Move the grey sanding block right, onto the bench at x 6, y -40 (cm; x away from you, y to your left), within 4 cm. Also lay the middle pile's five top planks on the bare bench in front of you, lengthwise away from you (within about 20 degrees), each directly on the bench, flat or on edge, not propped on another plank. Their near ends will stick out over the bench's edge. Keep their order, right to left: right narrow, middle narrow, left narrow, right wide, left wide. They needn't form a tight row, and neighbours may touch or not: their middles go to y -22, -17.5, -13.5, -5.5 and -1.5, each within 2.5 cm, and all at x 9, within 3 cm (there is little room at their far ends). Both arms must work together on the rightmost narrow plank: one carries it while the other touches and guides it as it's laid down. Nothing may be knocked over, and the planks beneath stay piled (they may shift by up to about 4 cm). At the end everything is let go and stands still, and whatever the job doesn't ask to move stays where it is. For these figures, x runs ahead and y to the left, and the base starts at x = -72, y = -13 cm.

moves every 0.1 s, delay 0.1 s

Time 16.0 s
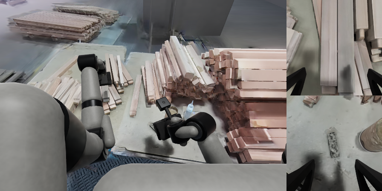C546 R521633331474580553590500544059e572611242 L443626390487584553597501523089e468593290

B505498500
hold
hold
hold
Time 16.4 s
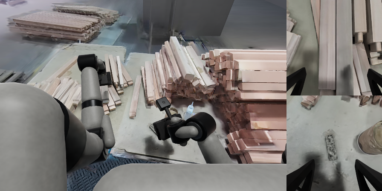C546 R521633331474580553590500544059e572611243 L443626390487584553597501523089e468592290

hold
R499502502500500499493 L499501503500499500500
R497505504499499499493 L499504505
R493512507498498499500 L497509511
R491514510498497499500 L496511514
R491510508498497500500e490500507 L497508512
